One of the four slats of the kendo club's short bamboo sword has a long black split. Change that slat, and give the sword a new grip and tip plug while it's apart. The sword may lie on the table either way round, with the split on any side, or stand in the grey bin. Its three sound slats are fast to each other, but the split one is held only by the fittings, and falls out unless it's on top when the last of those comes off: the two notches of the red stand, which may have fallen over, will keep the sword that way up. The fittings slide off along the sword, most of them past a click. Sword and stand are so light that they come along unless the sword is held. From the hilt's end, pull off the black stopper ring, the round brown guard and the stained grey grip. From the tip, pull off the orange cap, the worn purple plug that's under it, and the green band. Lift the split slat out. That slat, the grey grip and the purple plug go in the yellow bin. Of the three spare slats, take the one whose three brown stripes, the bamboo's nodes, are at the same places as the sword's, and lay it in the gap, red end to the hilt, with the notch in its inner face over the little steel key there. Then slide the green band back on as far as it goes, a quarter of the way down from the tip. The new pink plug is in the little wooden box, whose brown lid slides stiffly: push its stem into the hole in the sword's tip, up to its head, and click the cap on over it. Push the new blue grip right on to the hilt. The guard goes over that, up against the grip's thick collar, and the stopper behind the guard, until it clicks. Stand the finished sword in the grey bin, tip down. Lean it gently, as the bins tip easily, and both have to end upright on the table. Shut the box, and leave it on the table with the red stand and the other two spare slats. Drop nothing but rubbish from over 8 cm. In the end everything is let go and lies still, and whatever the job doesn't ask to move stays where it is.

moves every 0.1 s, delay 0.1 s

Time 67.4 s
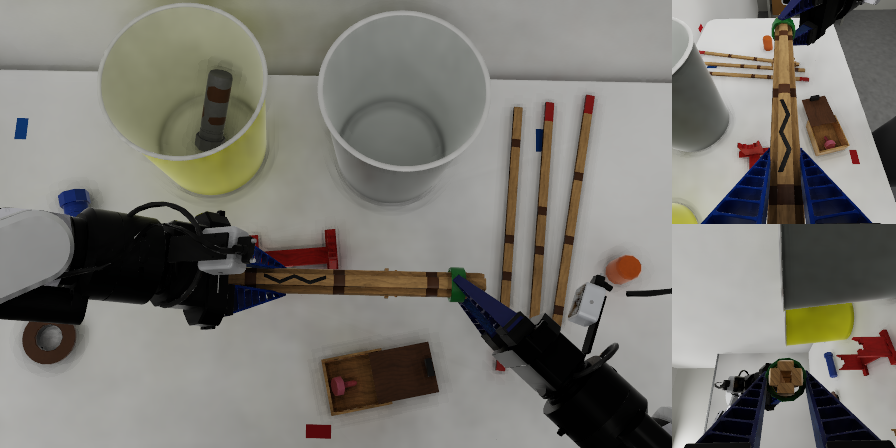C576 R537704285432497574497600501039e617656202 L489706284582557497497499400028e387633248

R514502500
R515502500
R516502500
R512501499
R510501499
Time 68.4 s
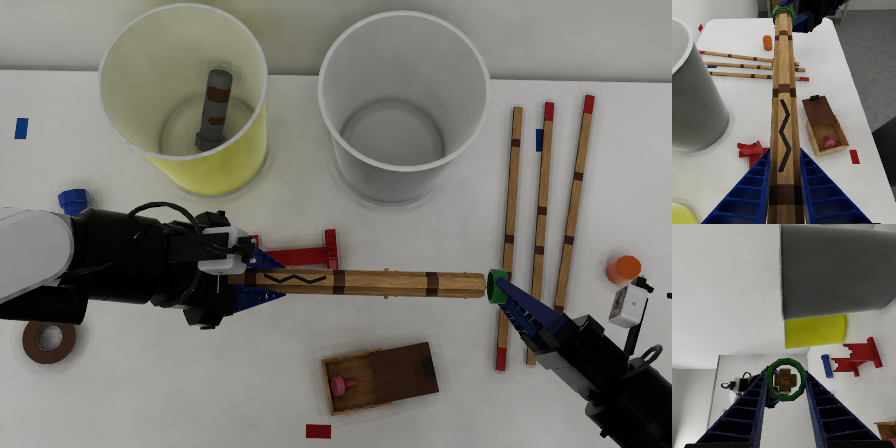C576 R547704285432497574497600501039e618652203 L489706284582557497497499400028e387633248

R504501500
hold
hold
hold
R506500499
R512500500
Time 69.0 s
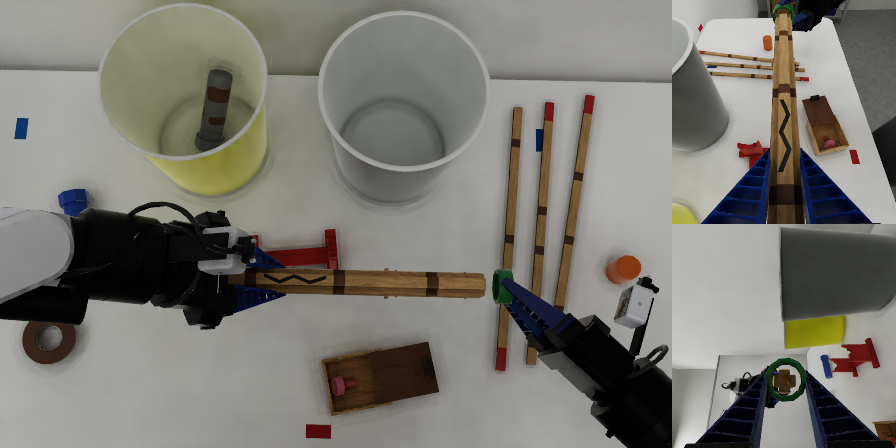C576 R549705285432497574497600501039e619651203 L489706284582557497497499400028e387633248

R524512498503499489490
R533523496507498479490
R541530496509498472490 L500518513500498500490
R543532496510497469490 L500537526500496500490
R544533495510496468490 L501546531500494500490
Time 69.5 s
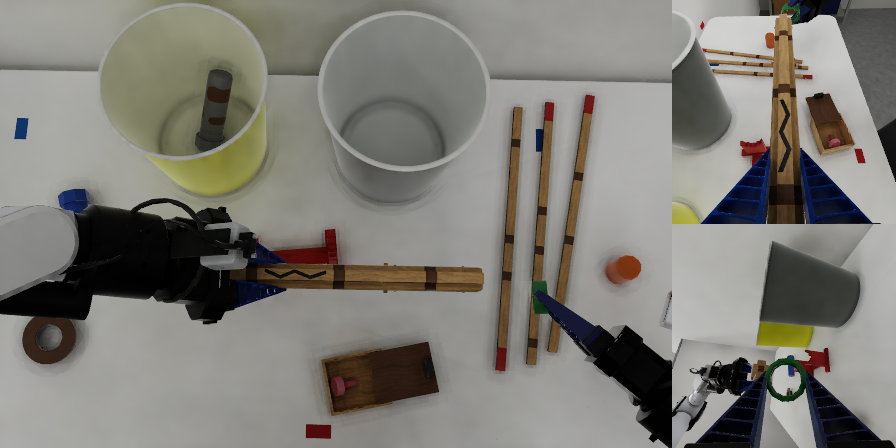C576 R563714282431512572528595511039e620646203 L489711287582558498498499400028e389637249

R543533495510495468490 L500545532500494500490
R541532496510493468490 L501543529500494500490
R539529496509492469490 L500543526500495500490
R537527497508490469490 L500535515
R534526496507488470490 L499527508
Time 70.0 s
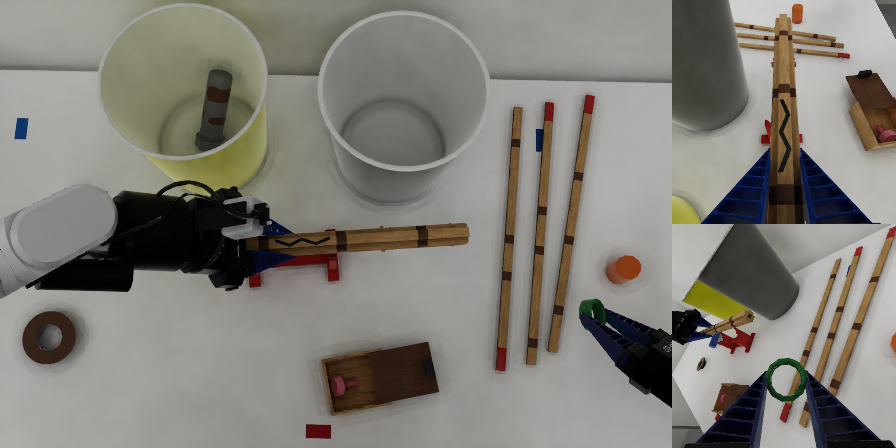C576 R584731279437540567572561532039e621641203 L489733301581558505507500400028e398653254

R532523497507487470490 L501513503
R531522498507486470490 L501504501
R529524498506486471490
R528528498506487472490 L501499501
R516532500504492484490 L502499500
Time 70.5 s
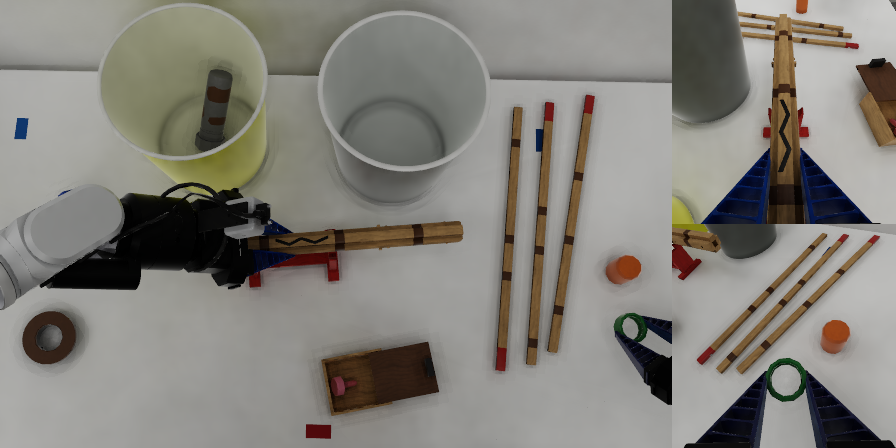C576 R600744276451565558582512556039e621639204 L489739302581558506508500400028e400658254

R504537501501497495490 L502499500
R501530500
R501519501
R501508501500501500523
R499502500500501500523
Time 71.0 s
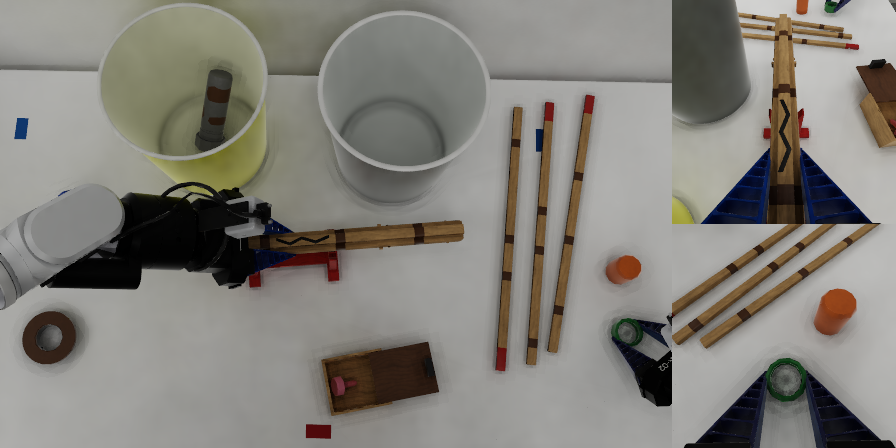C576 R603758276455568557580503560042e619649205 L489738302581558506508500400028e400658254

R500500500500500500516
hold
hold
hold
hold
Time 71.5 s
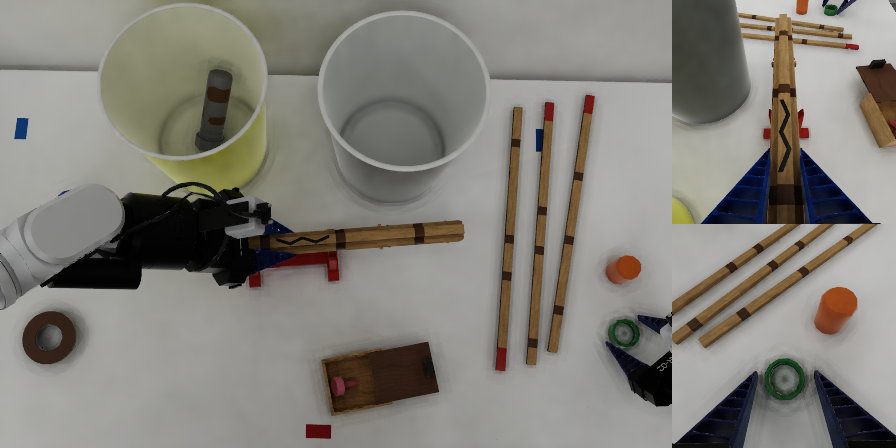C576 R603758276455568557580503560060e619649205 L489738302582558506507500400028e400658254

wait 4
L500504500
L500507499
L499509499
L499508500
L499504501
L499504501
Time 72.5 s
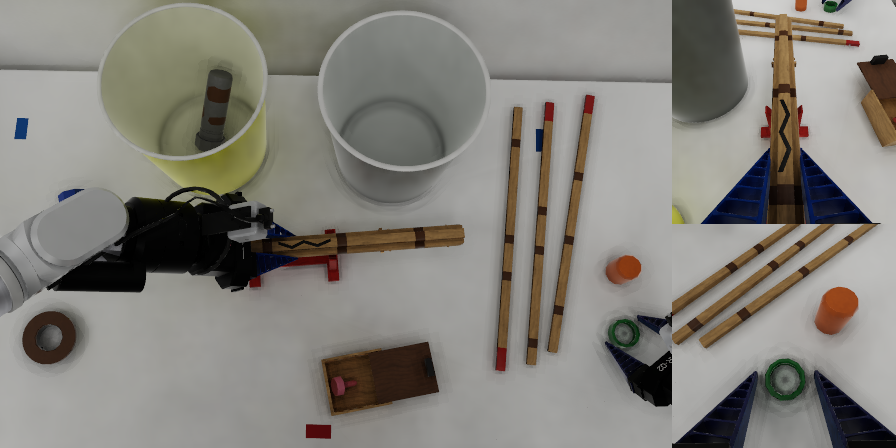C576 R603758276455568557580503560060e619649205 L490741301582557506507500400028e401660254

L499505501
L499507500
L498505501
L498503501499500500519
L499501501500500500519
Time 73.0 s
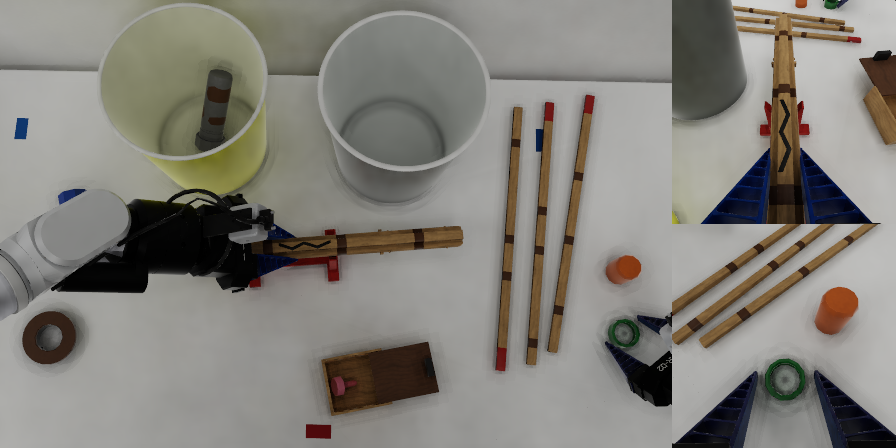C576 R603758276455568557580503560060e619649205 L490743301582557506507499400029e402662254

L499501501500500500515
hold
L498501500
hold
hold
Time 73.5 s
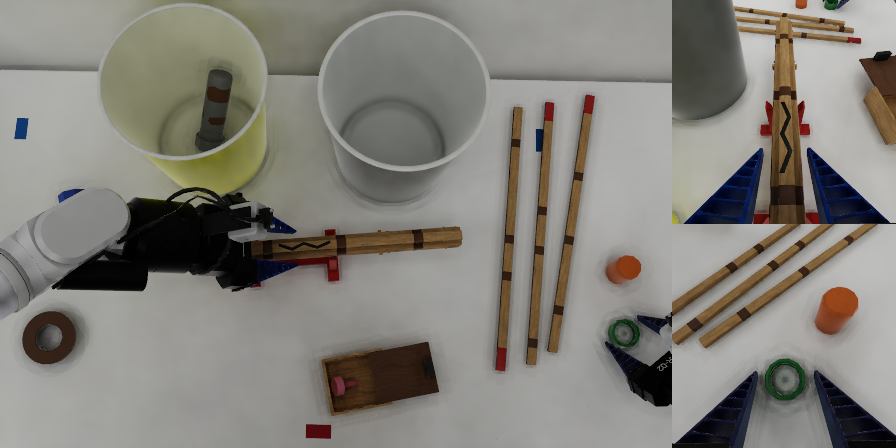C576 R603758276455568557580503560060e619648205 L490743302582557505507499400045e403661254

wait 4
R500487500 L502490500
R500473500 L505480501
R501469519500509497463 L510480501500500506477
R500473535500518495463 L512485500500501512477
R495474548500523495476 L514487498500502515486
R497476553500526493494 L512489499500502516500
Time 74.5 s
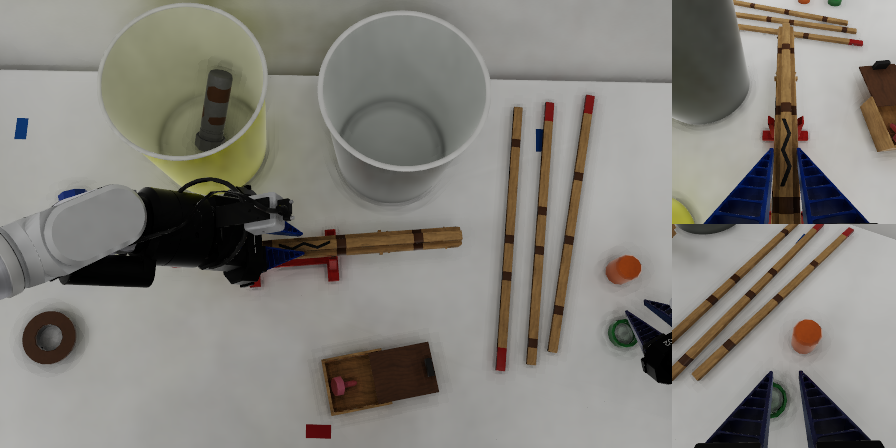C576 R605747285470571563590499544027e621639206 L493737302575566506509498400024e403651259

R492477558499527493500 L508493498501502509500
R488480559497528495500 L504497499501502503500
R478494555490526499500 L500502498
R470506551485524503500
R464518543480520507500
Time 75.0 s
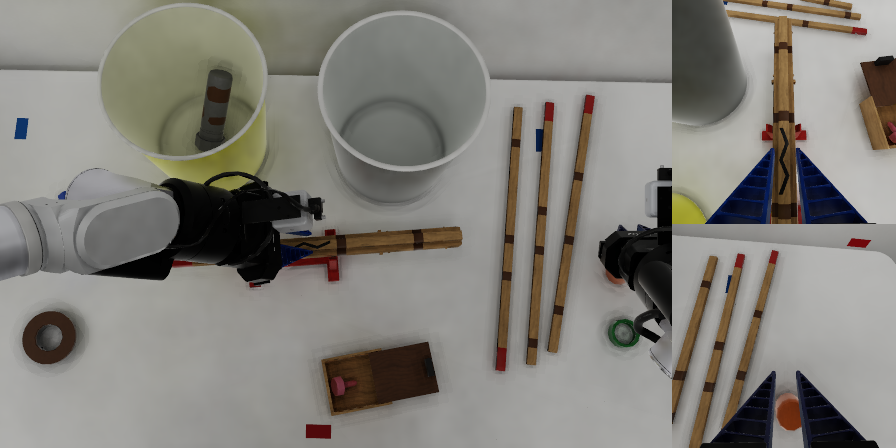C576 R601742312508580559600493496023e617647221 L495735301567574505508500400023e408640266

R462526534477517511500 Le498504498
R480516519487510507500 Le498504498
R498503508497504501500
R505501499
hold
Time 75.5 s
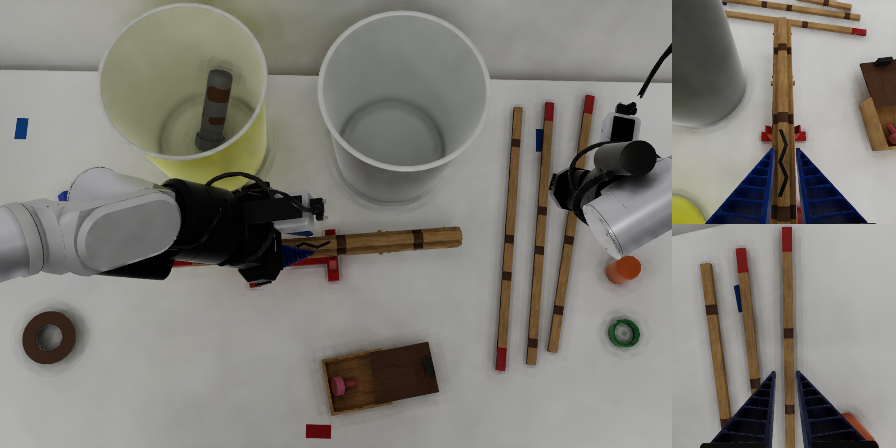C576 R590749323508592537597501478023e603658243 L495735301567574505507499400023e408640266

hold
hold
hold
hold
L499505501
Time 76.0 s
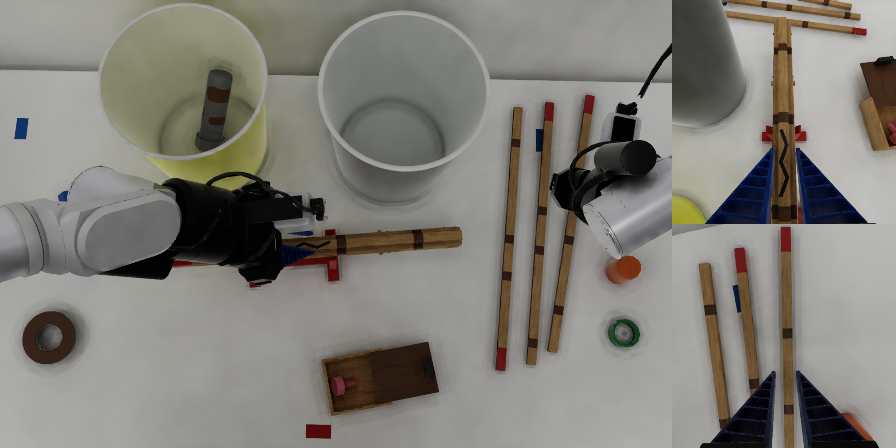C576 R590749323508592537597500478023e603658243 L495735301567574505507500400023e408641265

L499510501
L500513500
L501512500
L501507500500500499477
L501502500500500499477
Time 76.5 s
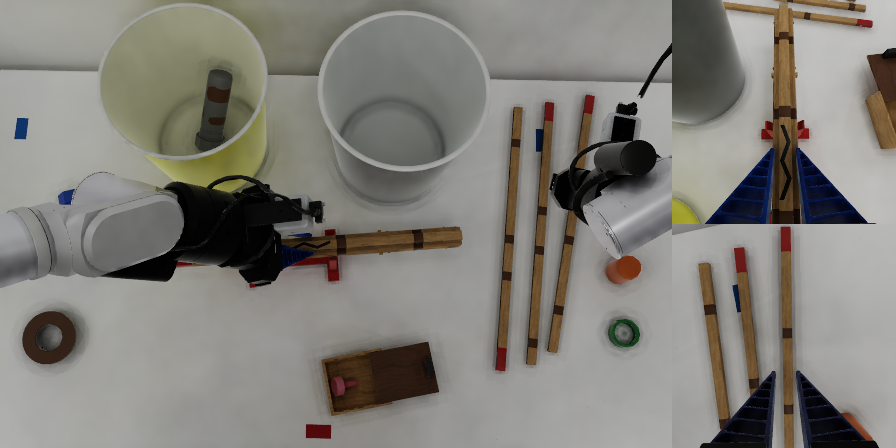C576 R590749323508592537597500478023e603658243 L495739302567574505507500400018e409644265

L501500500500500500489
L501500500500500500489
L501500500501500500489
L501491500
L500482499
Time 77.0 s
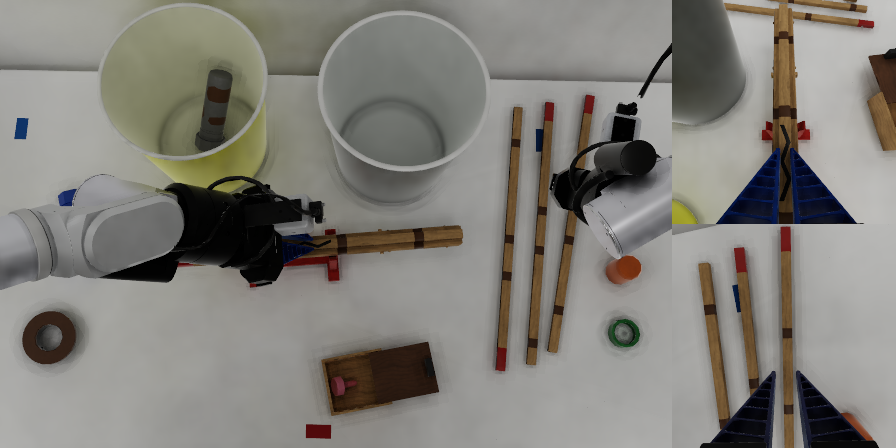C576 R590749323508592537597500478023e603658243 L495739302567574505508500400012e408644265

L497463501503501499490
L495451501505501498490
L487453503514502494490
L480462503522503491490
L475470501524502490490
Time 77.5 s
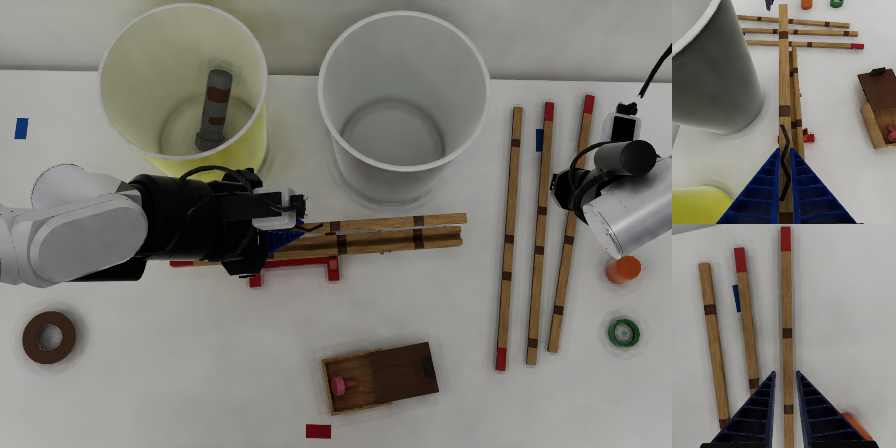C576 R590749323508592537597500478023e603658243 L491720304572568514506515401012e399634259

L477470501524502490490
L474469504524502491490
L471467507525502491490
L466464513524502493490
L460462518524502495490
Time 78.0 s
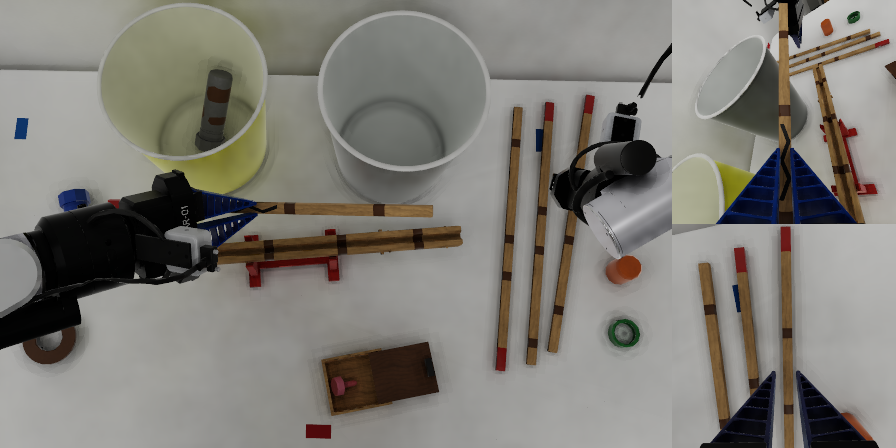C576 R590749323508592537597500478023e603658243 L478703306583543534505556418012e381644236

L457460526522502500490
L456463529518502504490
L457462533516503507490
L456465535515502509490
L457463536515502509490
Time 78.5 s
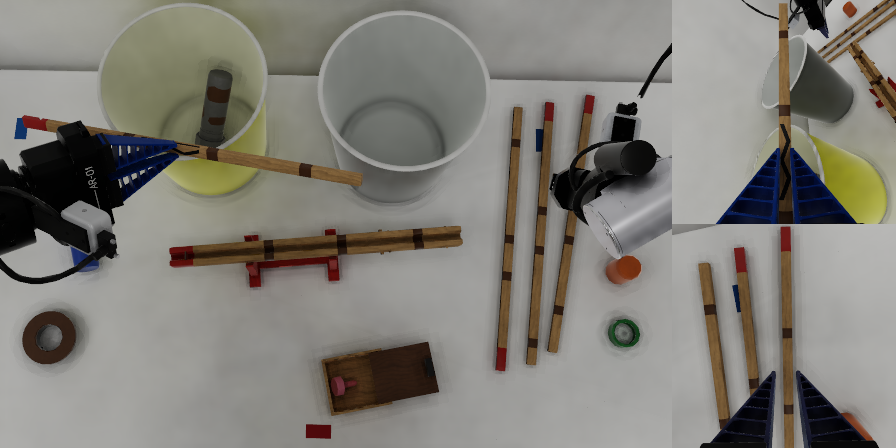C576 R590749323508592537597500478023e603658243 L458685319585533541497581441012e378648227

L458463535515502509490
L457462535515502510490
L458462535515502510490
L463470534517503513490
L467479532518503516490
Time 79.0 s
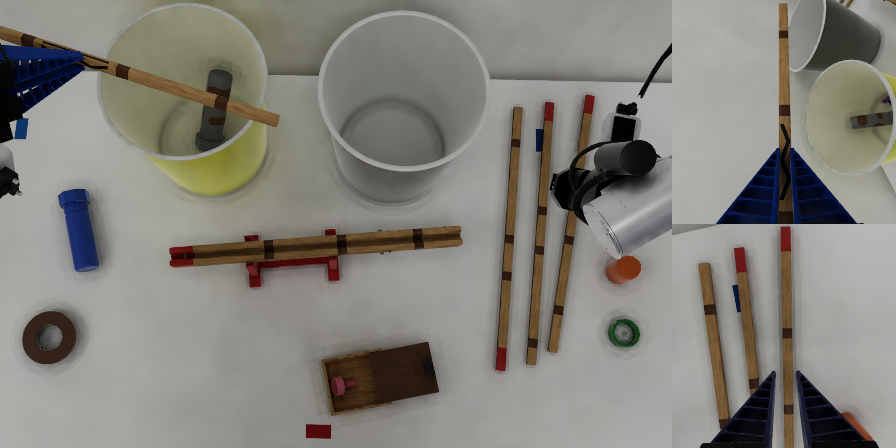C576 R590749323508592537597500478023e603658243 L438667336581536546478592467012e381643235

L479497524518503521490
L489509518519503525490
L502523510519504527490
L508529506518504528490
L515539500516504528490
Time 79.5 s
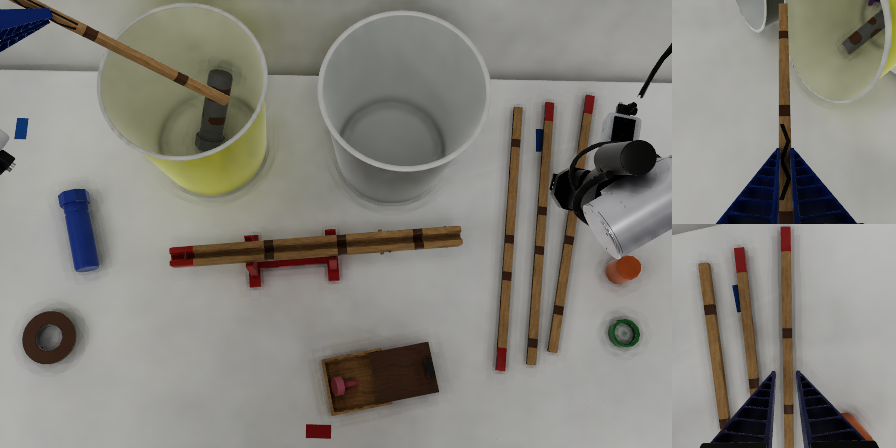C576 R590749323508592537597500478023e603658243 L430670347566549557440580501012e382641239

L519541499515503527490
L525542495510503522490
L529540493507503517490
L531537493504502513490
L532537492502502511490
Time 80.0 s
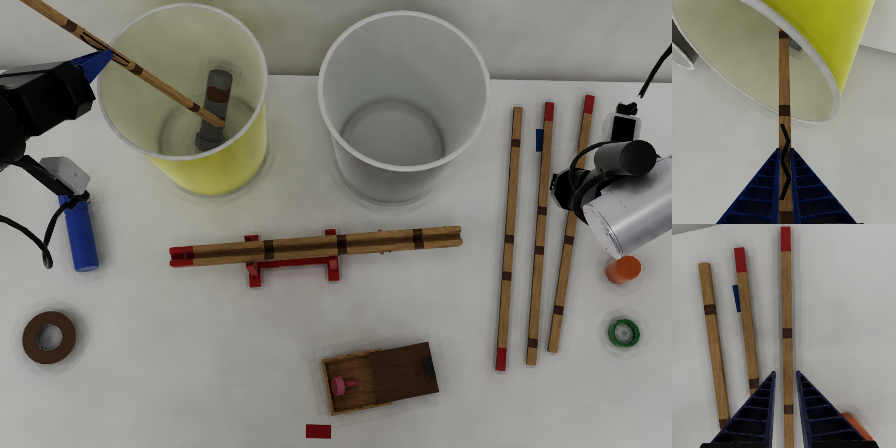C576 R590749323508592537597500478023e603658243 L439691346545559567414548516012e381640237

L522520495501502506490
L509506497
L500497501
hold
hold
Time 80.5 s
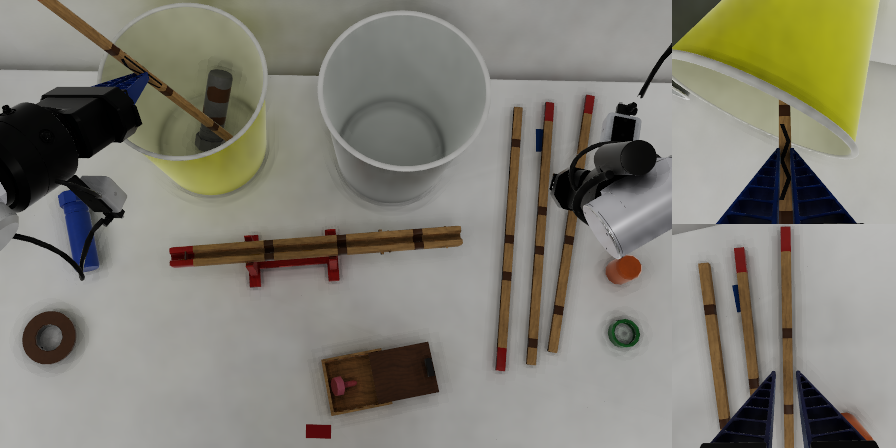C576 R590749323508592537597500478023e603658243 L446699345542562567411541518012e383643240

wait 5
R502508504 L501500500500500500529
R503517508 L501500500500500500529
R504519508 L492485487500500500523
R504517507 L484471473500500499505
R503513506 L483475468491493497507
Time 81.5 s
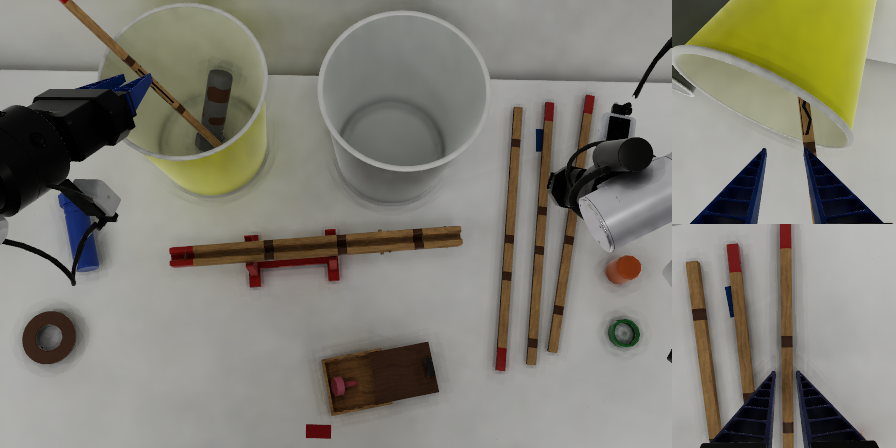C576 R591755326508592537598500478023e599661245 L444694341542561567411541518039e381639238

R501510504 L487489466482488494507
R501505503501500500477 L493500472478484492500
R500501501501500500477 L495509479475482491500
R500488499500500500489 L499513480474482490500
R500476498499499500489 L496514482474480490500e505511513
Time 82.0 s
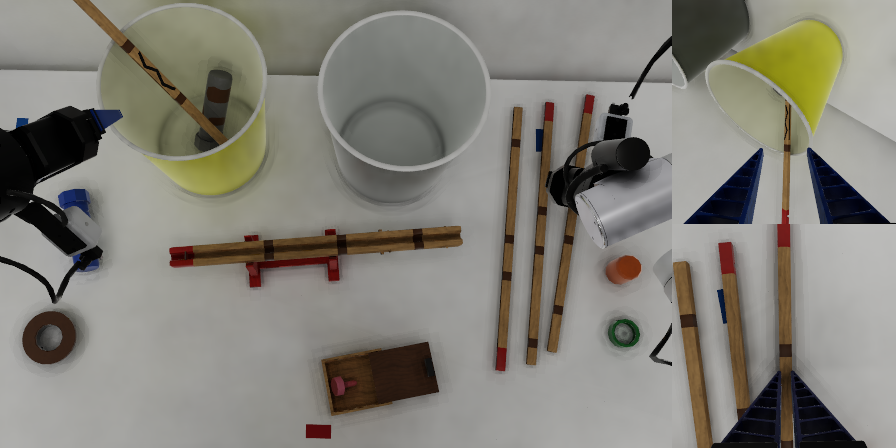C576 R592758327508592537598500478012e598662245 L438693326536579550417552478046e379628233

R499465480495488500489 L495516481475479489500e505513512
R496460461491477500490 L496515482476479488500
R498460451489473500490 L495517480476479488500
R494461450488472500490 L496518480476478487500
R489463453489471500490 L497523478476478487500
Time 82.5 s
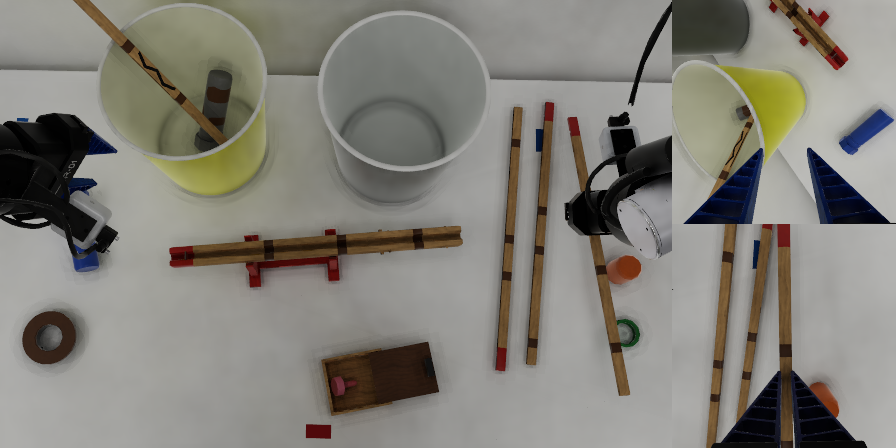C576 R590741310498597524600499510012e609651239 L436701316539589525446544428046e381633238

R482466458491471502490 L499526477477478486500
R471471464493471504490 L502531475478477486500
R463475469494471505490 L503534474478476486500
R451480477497471507490 L505534472478477485500
R444483483498471509490 L504534472478477485500
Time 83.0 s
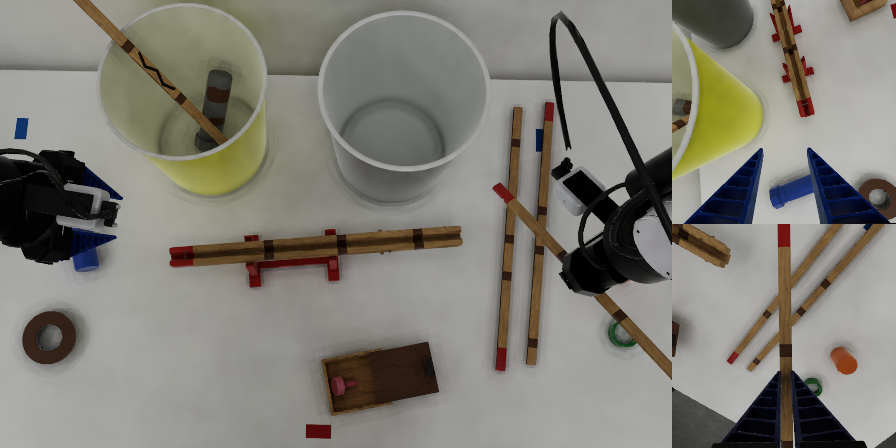C576 R576726291485599505581509559012e613642235 L438714303555583508490516402046e381639237

R437487486499471511490 L501522483487486491500
R436488489499471511490 L499509494496496498500
R435488488499471511490
R435489489499472511490
R436490488499472510490
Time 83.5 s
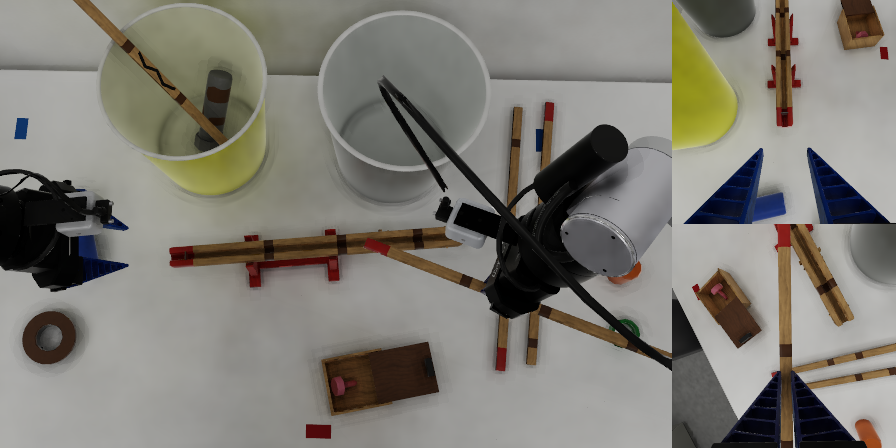C576 R544720284467594490537522590012e605648244 L438721297562578505507500400046e380643234

R436490489499472510490
R436493495501475509490
R436498501503479508490
R440507513506486505490
R443514523509493502490
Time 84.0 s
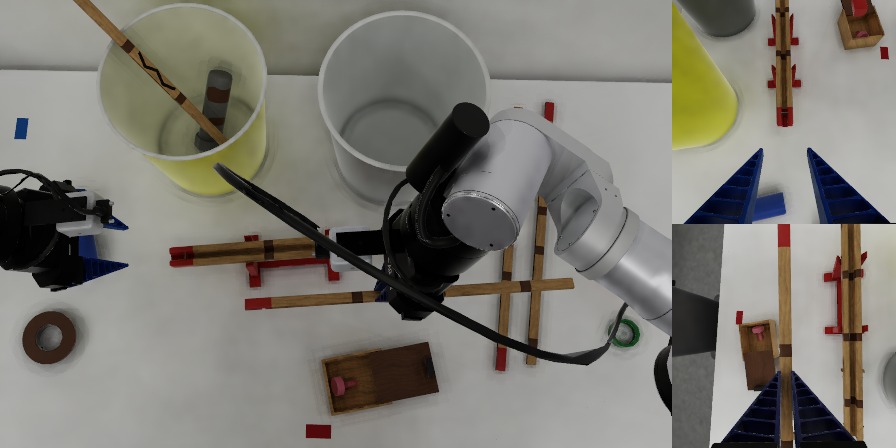C576 R511718283461589476491522597012e586657259 L438721298562578505507501400046e380643234

R447519532512500500490
R451522536513503499490
R461526531511504499490
R469528526508504499490
R485527514504503500490
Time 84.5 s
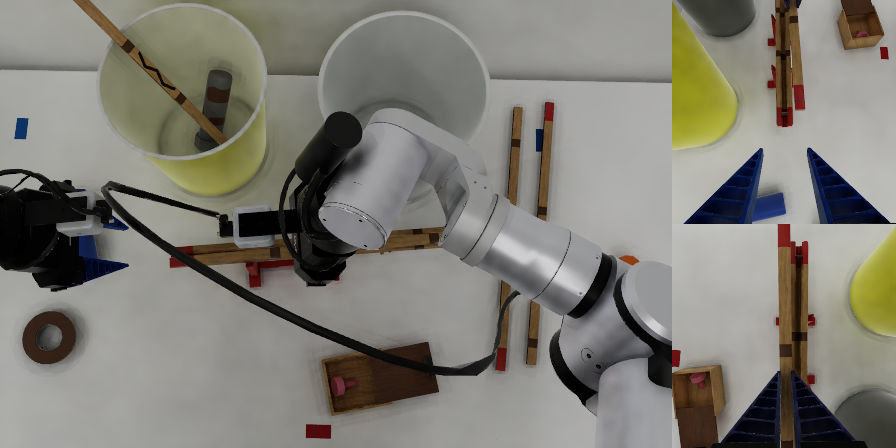C576 R487729299461592495491502600012e565661265 L438721298562578505507500400046e380643234

R495524505
R501515501
R499505500
hold
hold
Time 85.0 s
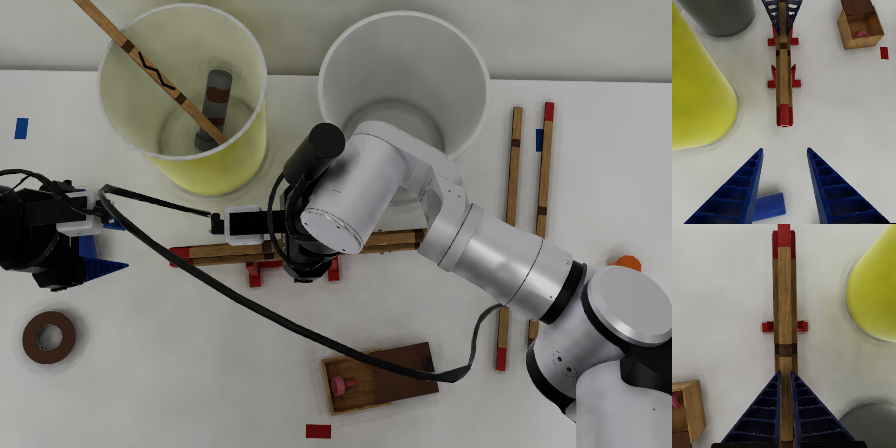C576 R485736301461592498493500600012e561664264 L438721298562578505507500400046e380643234

hold
R500502501
R500505501
R501505500501500500490
R501506499
R501506499
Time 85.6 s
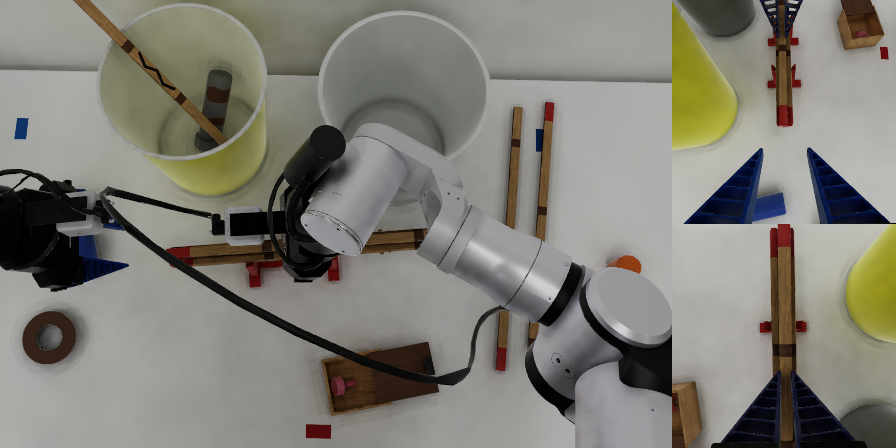C576 R484738302461592499493499600012e561665264 L438721298562578505507500400046e380643234

R501505500
R500503500500500500514
R500501499500500500513
R500501499500500500510
hold
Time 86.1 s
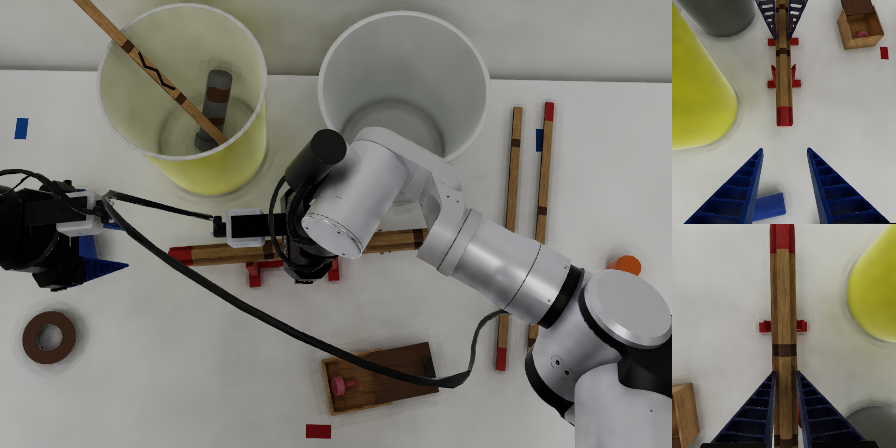C576 R484739302461592499493498600023e561665263 L438721298562578505507500400046e380643234

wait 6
R500486500
R501472500
R520476497503508508537 L523512500501498491500
R541489491506517516537 L546524499501496483500
R558503483507521519524 L556531496500496481500
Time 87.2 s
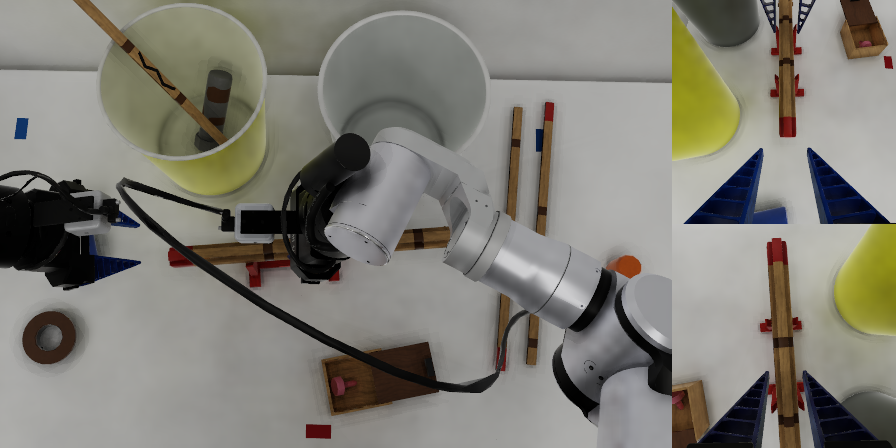C576 R490732301455589506502495600046e571665259 L445724298568573507508501400046e382647235

R556503479508522521505 L555527499501496482500
R559506479507522519500 L557518506501500489500
R560507480506522518500 L558511513501504495500
R561509481505521514500 L550509514502504498500
R562511482504520511500 L537516507
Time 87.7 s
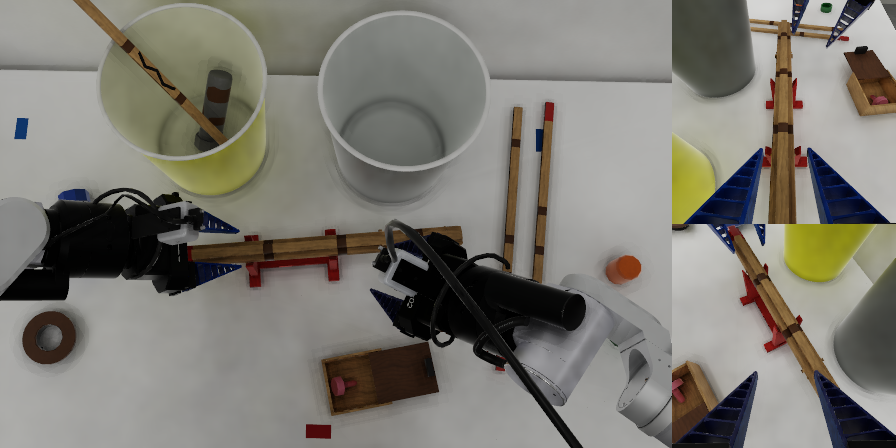C576 R520734293437566540544488589060e607669221 L474734300582557507508500400046e392665239

R562511483503519508500 L518512502
R564513483501518505500 L506504501
R564514484500518503500 L498501501
R564515484500517502500
R564514483501517502500
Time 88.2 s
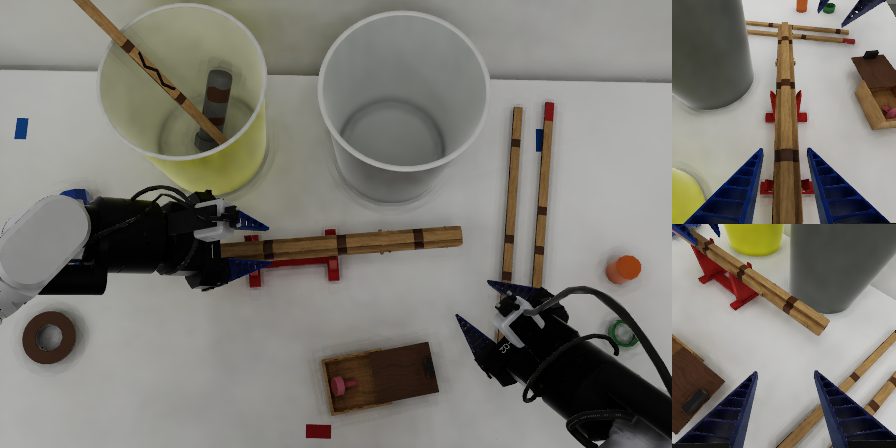C576 R550740284446556562571492569060e615658195 L481737301582557507508501400046e397669242

R564515483501517503500
R564516483500517503500
R564517482500517503500
R563516481500517503500
R563517481500516503500
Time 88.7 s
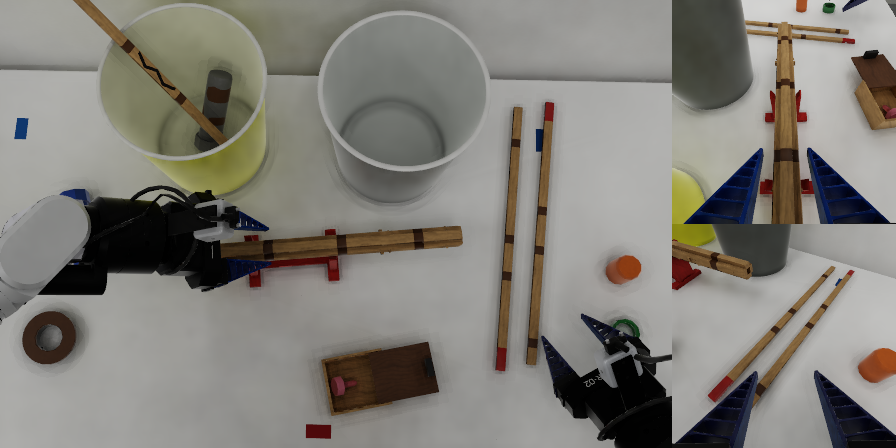C576 R581746275464551578590496544060e617650187 L481737301582557507508501400046e397669242

R563516482501516503500
R563516482501516503500
R538510488500510501500
R513505496500503499500
hold
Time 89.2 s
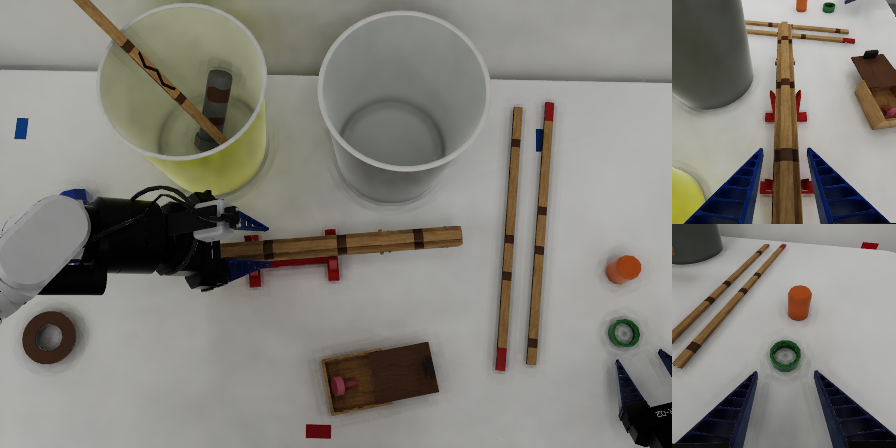C576 R606752267480549585597501523060e616651184 L481737301582557507508501400046e397669242

R501499502
R501499501
hold
L508506500
L515511501
L519513501
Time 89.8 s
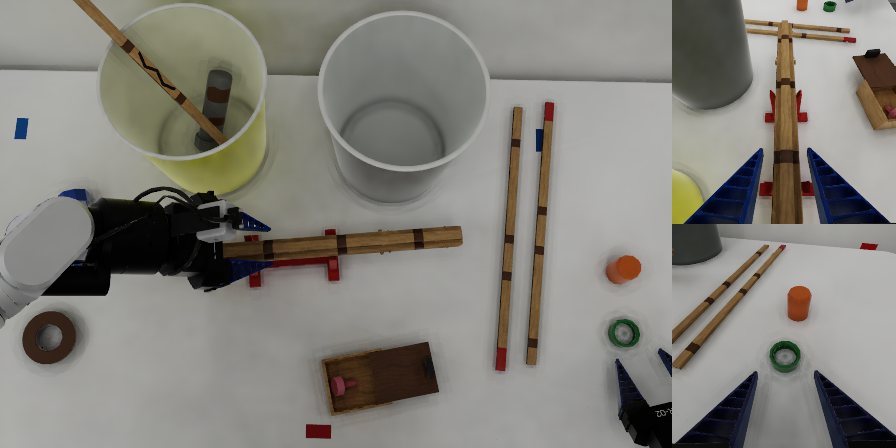C576 R606752267480549585597500522060e615652184 L483739301582557507508501400046e398670243

L517512503
L514510502
L511508502
L506504501500500500466
L503501501500500500466
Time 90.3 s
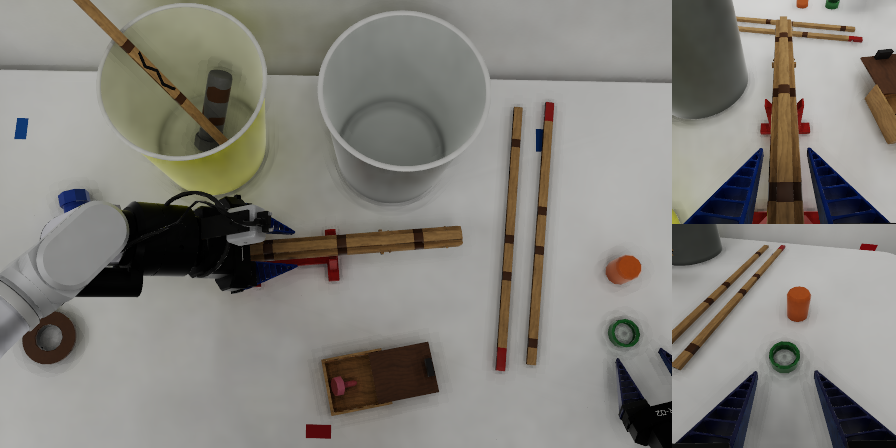C576 R606752267480549585597500522060e615652184 L490744301582557507508501400040e403673245

L500500501501500500478
L500500501501500500485
L501500501500500500485
L500500500500500500485
L500491500
L500481500
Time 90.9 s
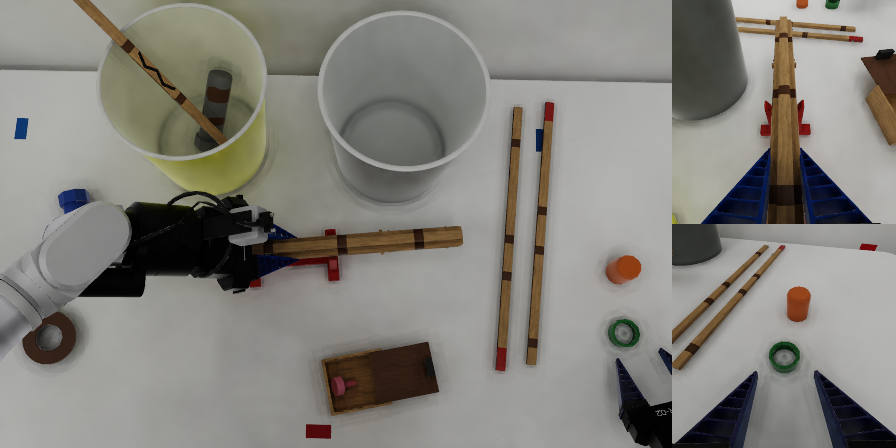C576 R606752267480549585597500522060e615652184 L490744301582557507508501400028e403673245

L495471497500501500490
L490468492500503500490
L482465487500505500490
L478463484500506499490
L474463482500506499490
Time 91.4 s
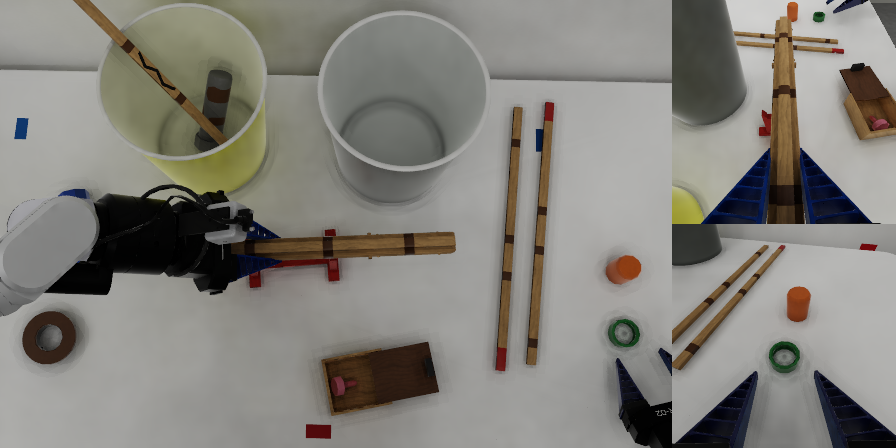C576 R606752267480549585597500522060e615652184 L484729298582557503503500400028e395665243

L474464481500506499490
L485478489500503500490
L497492497
L502499499
hold
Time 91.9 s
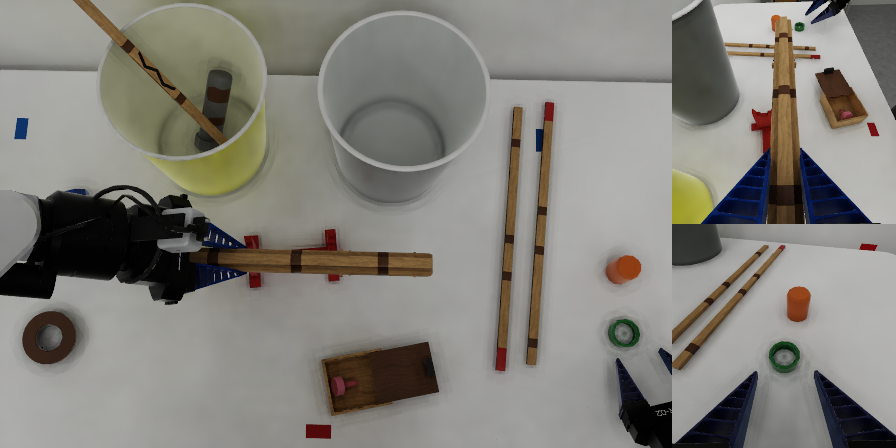C576 R606752267480549585597500522060e615652184 L476719292582557498497500400028e387657239

hold
R496508512
R493515524
R491514525
R494511519
R496507509500500500467
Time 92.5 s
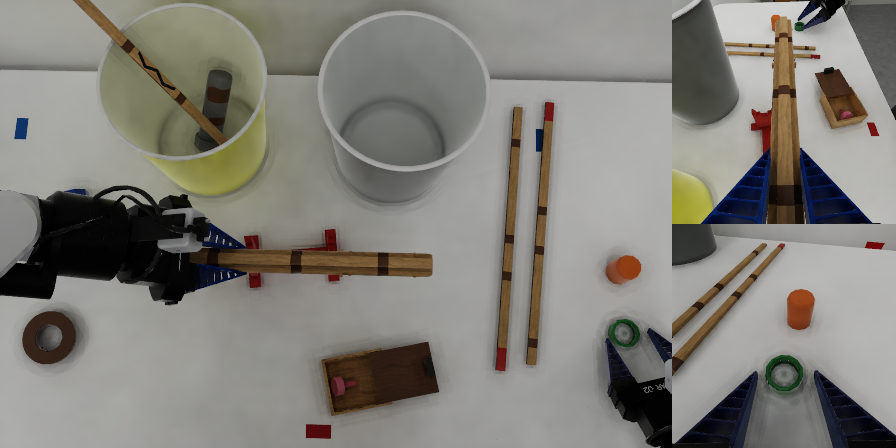C576 R604756275481548585598500522060e614658187 L476719292582557498497500400028e387657239

R498503502500500500467
R499502499500500500479
R499502499500500500489
R499502499500500500489
R499502499499500499489
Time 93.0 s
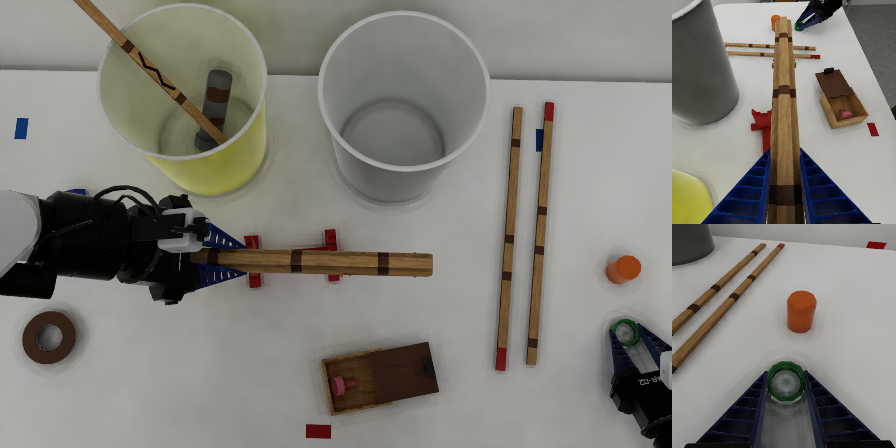C576 R604757277481548586598500522039e614659188 L476719292582557498497500400028e387657239

R498491499499500500490
R497480499500500502490
R480473507501504516490
R463473513502508529490
R455475515502508534490
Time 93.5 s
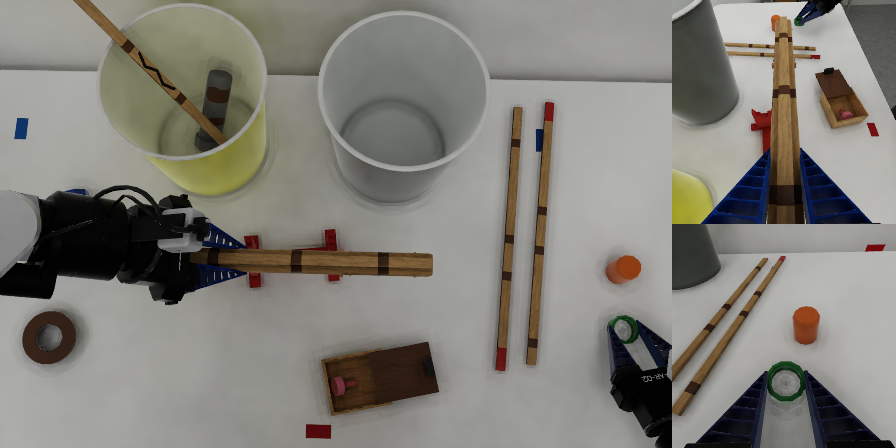C576 R599750278478545587597515517039e615655187 L476719292582557498497500400028e387657239

R457477514502508533490
R457476514501507533490
R455475513501507535490
R455472513500505535490
R454472512498502535490
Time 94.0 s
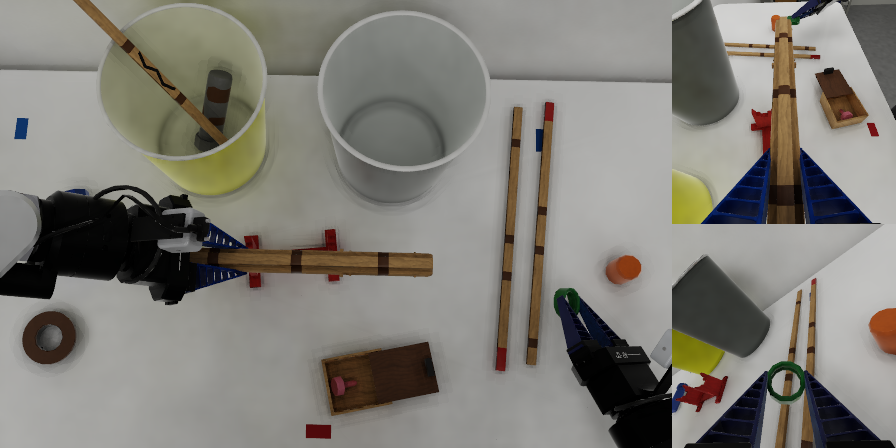C576 R577737286468525592572569506039e614659191 L476719292582557498497500400028e387657239

R454469512497499534490
R453468510497497534490
R453467510497496534490
R454468509496495534490
R454476506498496523490
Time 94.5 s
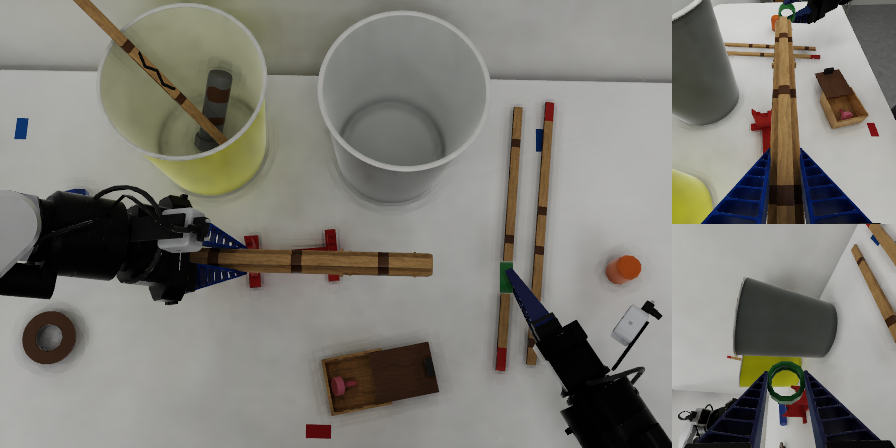C576 R554722292456506590516599501039e612664196 L476719292582557498497500400028e387657239

R453486504499498513490
R463493501499499507490
R474496501
R488499501
R496498501
